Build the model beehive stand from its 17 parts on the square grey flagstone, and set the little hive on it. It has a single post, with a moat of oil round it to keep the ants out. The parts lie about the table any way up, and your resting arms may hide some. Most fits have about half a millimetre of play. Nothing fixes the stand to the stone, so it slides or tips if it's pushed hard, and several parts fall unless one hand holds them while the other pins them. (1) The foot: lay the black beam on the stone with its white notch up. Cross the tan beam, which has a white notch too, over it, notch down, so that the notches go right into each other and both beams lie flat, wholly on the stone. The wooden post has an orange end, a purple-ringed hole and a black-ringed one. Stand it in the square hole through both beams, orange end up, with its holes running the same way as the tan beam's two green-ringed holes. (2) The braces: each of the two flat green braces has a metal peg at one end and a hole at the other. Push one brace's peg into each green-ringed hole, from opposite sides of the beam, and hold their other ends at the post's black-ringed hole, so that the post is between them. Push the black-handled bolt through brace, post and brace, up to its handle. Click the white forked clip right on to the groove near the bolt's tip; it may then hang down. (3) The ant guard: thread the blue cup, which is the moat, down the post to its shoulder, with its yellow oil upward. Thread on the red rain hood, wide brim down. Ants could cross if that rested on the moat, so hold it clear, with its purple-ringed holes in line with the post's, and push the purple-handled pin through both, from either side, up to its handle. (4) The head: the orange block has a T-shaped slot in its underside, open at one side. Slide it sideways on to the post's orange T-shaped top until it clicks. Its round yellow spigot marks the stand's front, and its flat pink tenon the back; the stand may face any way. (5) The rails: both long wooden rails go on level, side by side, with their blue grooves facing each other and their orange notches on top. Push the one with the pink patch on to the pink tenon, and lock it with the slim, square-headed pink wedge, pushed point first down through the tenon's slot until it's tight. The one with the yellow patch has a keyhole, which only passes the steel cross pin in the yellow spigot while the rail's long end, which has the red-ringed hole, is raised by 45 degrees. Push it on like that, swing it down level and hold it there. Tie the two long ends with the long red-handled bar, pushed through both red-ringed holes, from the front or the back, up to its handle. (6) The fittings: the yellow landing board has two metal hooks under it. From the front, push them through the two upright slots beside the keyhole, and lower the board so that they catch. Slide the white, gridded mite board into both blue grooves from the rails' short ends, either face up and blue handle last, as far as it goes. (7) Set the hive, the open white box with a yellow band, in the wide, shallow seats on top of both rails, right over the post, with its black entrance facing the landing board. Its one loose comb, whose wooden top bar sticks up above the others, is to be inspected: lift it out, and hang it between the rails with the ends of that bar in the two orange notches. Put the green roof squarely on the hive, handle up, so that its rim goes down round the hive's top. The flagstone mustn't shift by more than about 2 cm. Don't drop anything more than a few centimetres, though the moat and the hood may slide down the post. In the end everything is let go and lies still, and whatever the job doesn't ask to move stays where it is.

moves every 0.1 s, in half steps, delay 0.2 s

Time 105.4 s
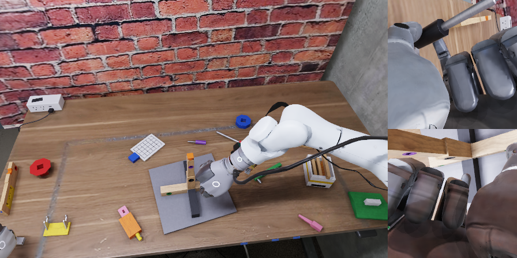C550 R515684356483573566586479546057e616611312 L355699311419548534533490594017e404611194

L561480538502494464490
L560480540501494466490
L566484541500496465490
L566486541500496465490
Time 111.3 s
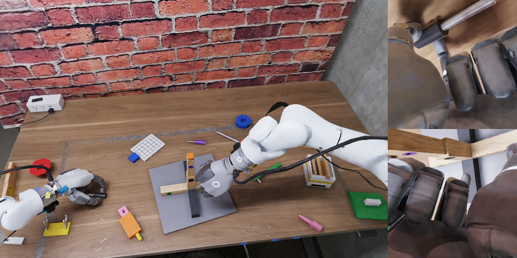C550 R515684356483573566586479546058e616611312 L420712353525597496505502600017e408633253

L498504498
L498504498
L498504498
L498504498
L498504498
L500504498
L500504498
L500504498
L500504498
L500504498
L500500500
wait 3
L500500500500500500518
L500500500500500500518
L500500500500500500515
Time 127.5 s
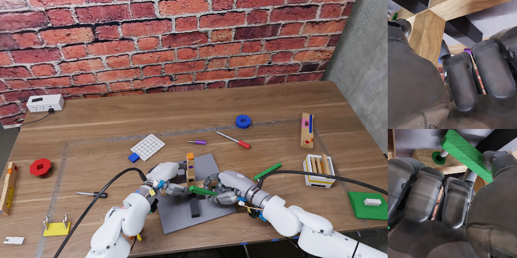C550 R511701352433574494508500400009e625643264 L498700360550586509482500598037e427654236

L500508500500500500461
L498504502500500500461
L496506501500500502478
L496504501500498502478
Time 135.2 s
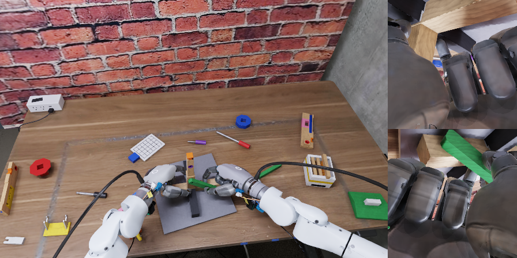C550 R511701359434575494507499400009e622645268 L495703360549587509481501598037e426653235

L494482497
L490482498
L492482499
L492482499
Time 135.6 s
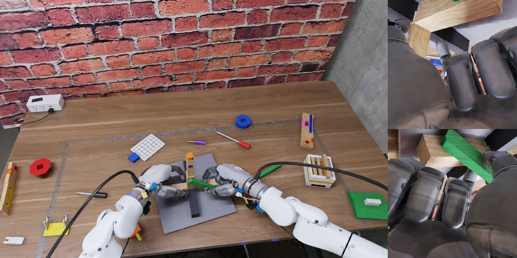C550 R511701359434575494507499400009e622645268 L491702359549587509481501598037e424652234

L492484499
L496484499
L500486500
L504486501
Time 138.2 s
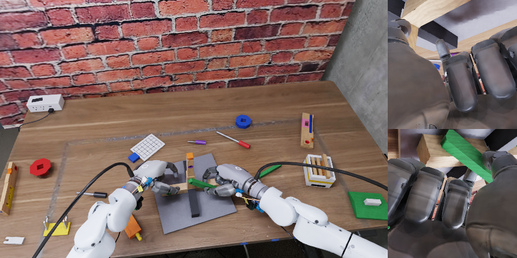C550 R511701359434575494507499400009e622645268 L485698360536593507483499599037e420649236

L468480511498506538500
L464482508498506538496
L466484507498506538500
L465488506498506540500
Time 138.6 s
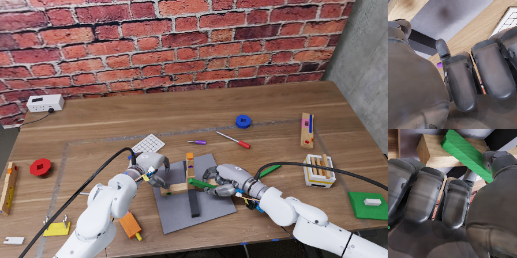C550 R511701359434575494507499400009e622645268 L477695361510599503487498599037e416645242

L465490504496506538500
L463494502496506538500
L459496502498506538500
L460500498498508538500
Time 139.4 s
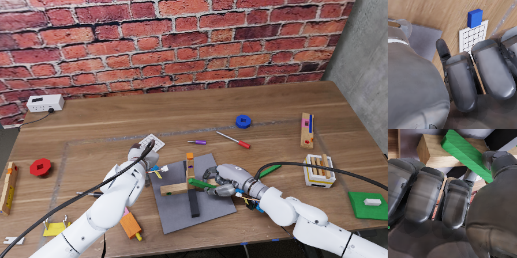C550 R511701359434575494507499400009e622645268 L459693362456590500496498600036e412638253

L440528480496508538500
L437536474496508538500
L438538472496508536500
L457532477496504524500
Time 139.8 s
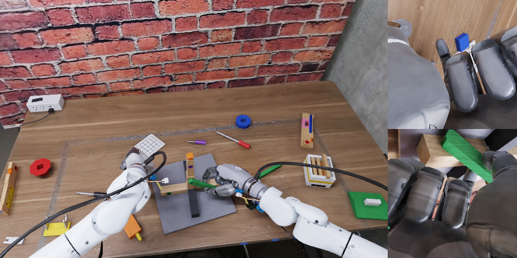C550 R511701359434575494507499400009e622645268 L448696360433574503502498600036e411637254

L463532476497502520500
L465528478499504518500
L464534474497504518500
L471528477498502514500
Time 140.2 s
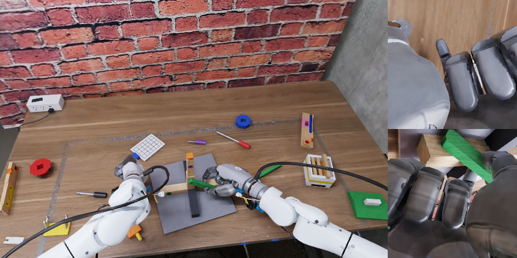C550 R511701359434575494507499400009e622645268 L439701356421562505505499600036e410636252

L481520483498502510500
L484518487499502506500
L485516490499502506500
L486516488
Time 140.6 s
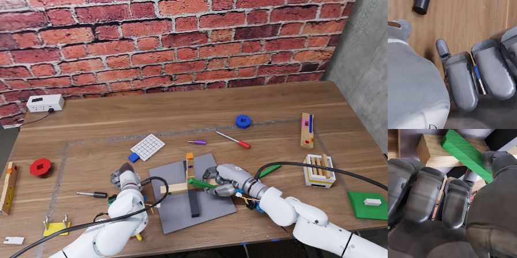C550 R511701359434575494507499400009e622645268 L434705353416555506507500600036e409636249

L490514488499500506500
L487514490
L489514490499500504500
L491512491
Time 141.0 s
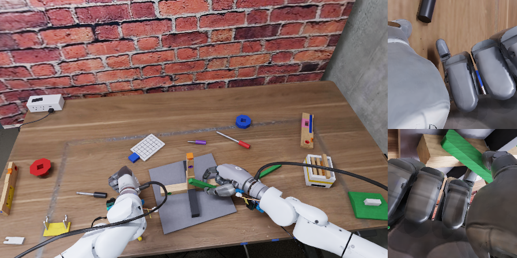C550 R511701359434575494507499400009e622645268 L432707351414551506508500600036e409636248

L495508493
L497506495
L498504498
L498504498
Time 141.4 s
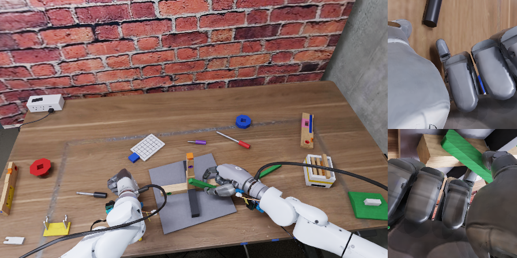C550 R511701359434575494507499400009e622645268 L431708350414550507508501600036e409636247

hold
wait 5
L486504510500502502500
L475506518
L469506519497500504500
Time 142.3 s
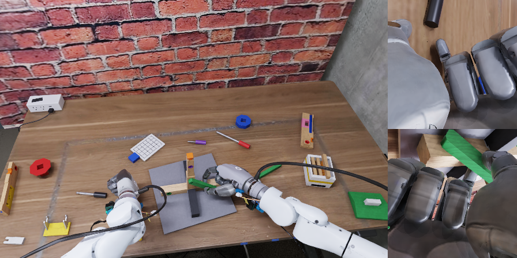C550 R511701359434575494507499400009e622645268 L430709350414550507508501600036e409636247

L479502515
L484502512
L489504508
L487504506
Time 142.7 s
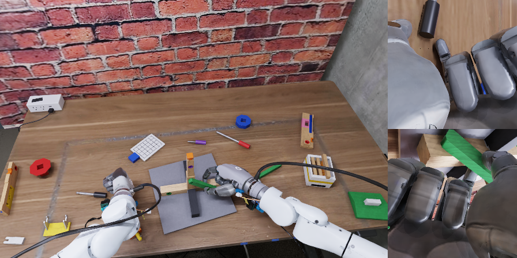C550 R511701359434575494507499400009e622645268 L425711353413549507509502600036e408635248

L487502504
L485502504500500500491
L484506501500500500491
L484506501
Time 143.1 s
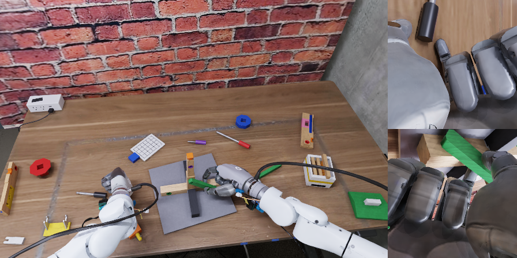C550 R511701359434575494507499400009e622645268 L424712354413549507509502600033e408635248

L492504501500498500475
L494502499500498500474
L500500500500500500487
L502500500500500500487
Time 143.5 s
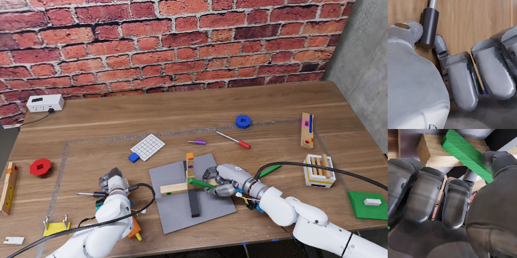C550 R511701359434575494507499400009e622645268 L421712354413549507509501600016e407634248

L502500500500500500487
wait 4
L519470493500508498490
L536438488500516498490
L555442485502526498490
L566466482504530499490
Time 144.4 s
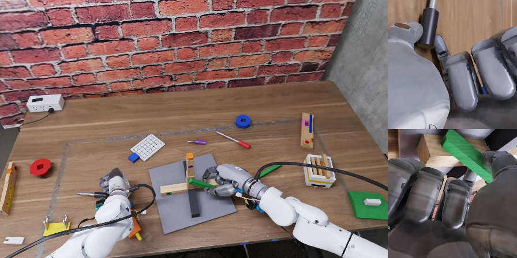C550 R511701359434575494507499400009e622645268 L424710353414549510512502599016e406633246

L560488477502526498490
L561494473500528498490
L565490474500530498490
L558492477500526498490
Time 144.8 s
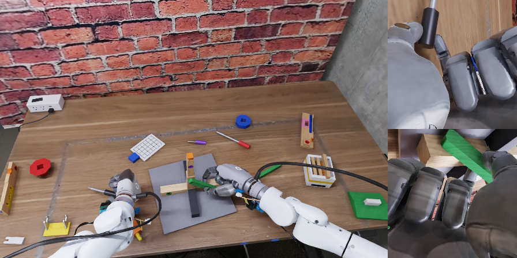C550 R511701359434575494507499400009e622645268 L435703350417550527530499595016e402628243

L560492477500526498490
L565490476500530498490
L558490477501528496490
L556490477502526498490
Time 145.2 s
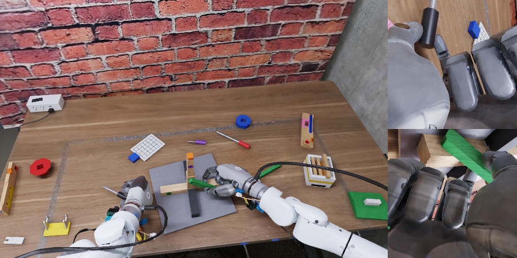C550 R511701359434575494507499400009e622645268 L447701346425550542548498588016e400625240

L563490476502530498490
L561492475500526498490
L556490477500526498490
L567488476503530496490
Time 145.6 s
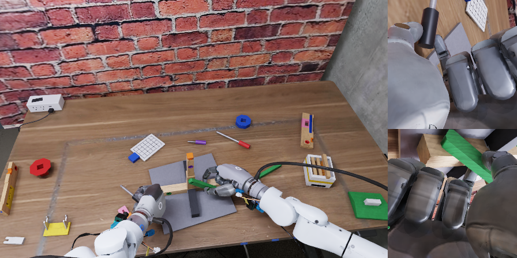C550 R511701359434575494507499400009e622645268 L459699342435551557564496577016e399622238

L558490477500526498490e500500488
L556492477500526498490e502502488
L564486478503530496490
L560486479503526496490
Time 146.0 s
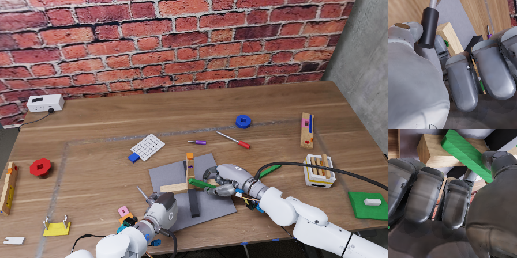C550 R511701359434575494507499400009e622645268 L471697338448551568577495563016e398620236

L556488481502526498490
L564486478502530498490
L558486481502526498490
L562486482502526498490
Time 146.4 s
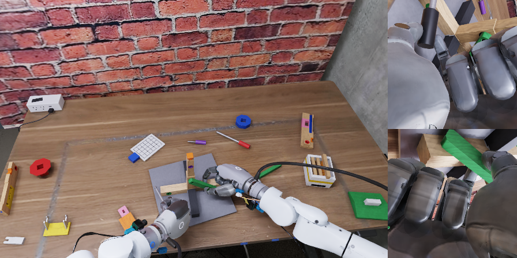C550 R511701359434575494507499400009e622645268 L483695334463551578588492547016e398621236

L564486482502526498490
L560486481501524496490
L534490489501514496490e507514497
L528492492502512498490e507514495
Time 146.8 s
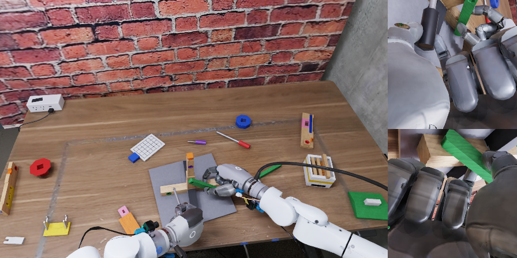C550 R511701359434575494507499400009e622645268 L494694330478550584595491530016e399622238

L530492493502514498490
L530492491500514498490
L523492496502510500490
L519494497502508500490
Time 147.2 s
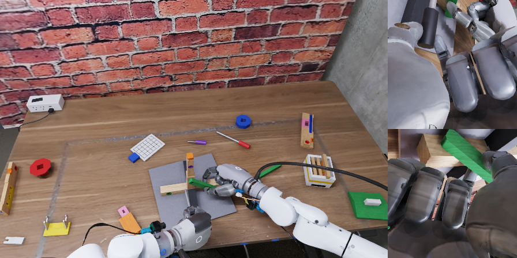C550 R511701359434575494507499400009e622645268 L500692327487550586597490521016e400624238

L515496496
L508496503
L504496511
L504496515500504500490
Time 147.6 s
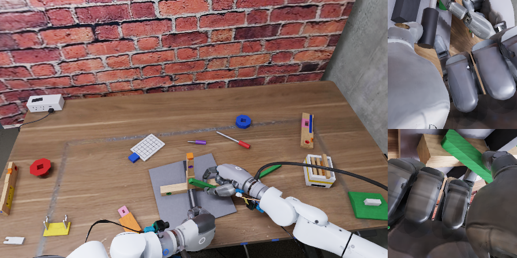C550 R511701359434575494507499400009e622645268 L503692327491549586598490517016e401625239

L503496517
L500496514e506512499
L501496508e505510495
hold
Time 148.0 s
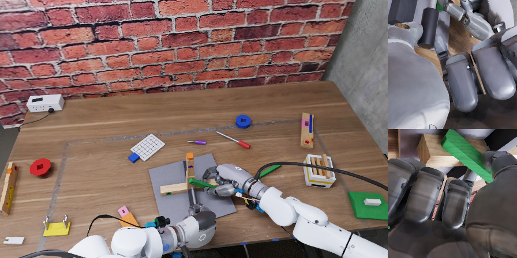C550 R511701359434575494507499400009e622645268 L504691329492550587598490515016e401626241

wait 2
L500498500
R500502500500500498493 L498496500500502498490
R498502500501500496493 L497498506
L494500513
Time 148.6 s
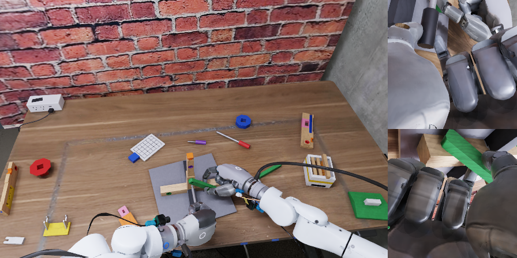C550 R511701359434575494507499400009e622645268 L504691330493549587598489515016e402627240

L495498515
L498496512
L498498510
L498498512
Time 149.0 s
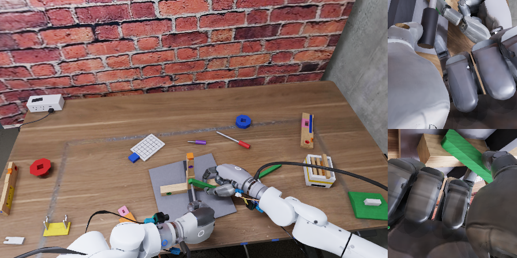C550 R511701359435576495507499400009e622645268 L503691331493550587598489514016e402627241

L495496515
L493494519
R499500496 L493494521
R499500496 L490494523
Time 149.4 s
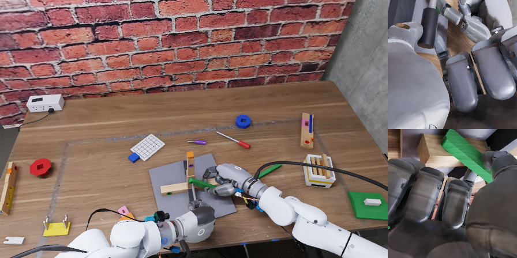C550 R511701359436576495506499400009e622645268 L504691332494550586598489513016e402627241

R500500500 L500500500500500500490
L500500500
hold
hold
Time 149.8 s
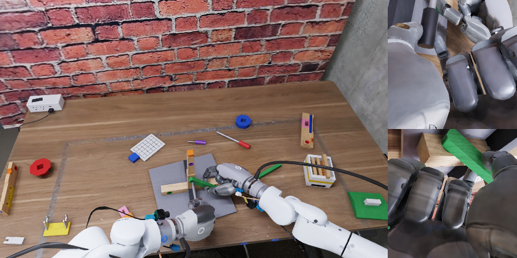C550 R511701360436576495507499400009e622645269 L504691333495551586598488513016e402628242

hold
L500496498
L501494492500500502490
L500490490497500506490
L500488490495498507490
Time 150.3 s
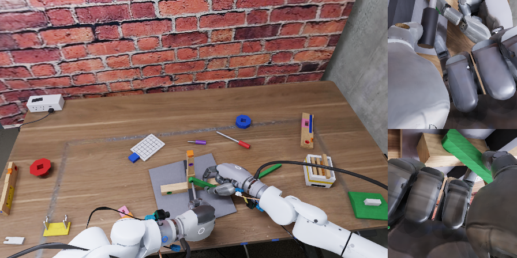C550 R511701359435576495507499400009e622645269 L504691332494551586598489513016e402628242

L502486498
L506490501
L504496501
hold
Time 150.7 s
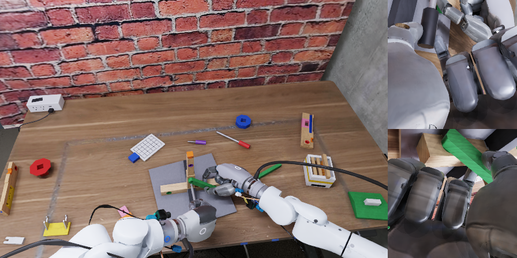C550 R510701359435576495507499400009e622645269 L504690331491552585599493515016e402627243

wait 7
L498500500502504500490
R502500500502498498493
L491502507
R500500500504496499493 L492502511
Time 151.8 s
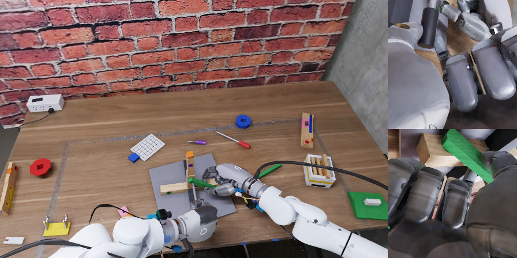C550 R511701359435576495507499400009e622645269 L504690331493552585599492513016e402627243

L492502515
L494502513
L496502512
L496500512
